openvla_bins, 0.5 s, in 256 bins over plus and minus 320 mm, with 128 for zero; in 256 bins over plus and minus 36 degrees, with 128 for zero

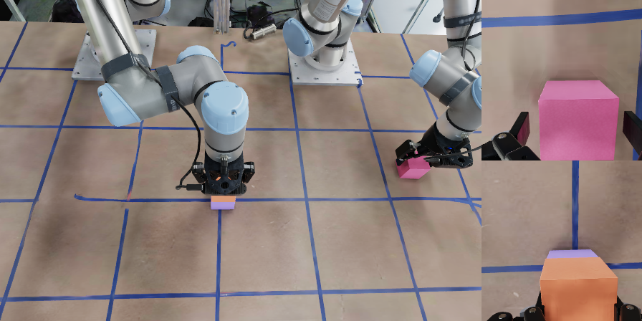R -43 59 769, -6 50 87, -100 1 -7, 53. L 501 9 904, -6 50 87, -100 -4 -4, 86. Camera 795, 6 -50 -86

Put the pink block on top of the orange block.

128 128 128 128 128 128 255 128 128 128 128 128 128 38
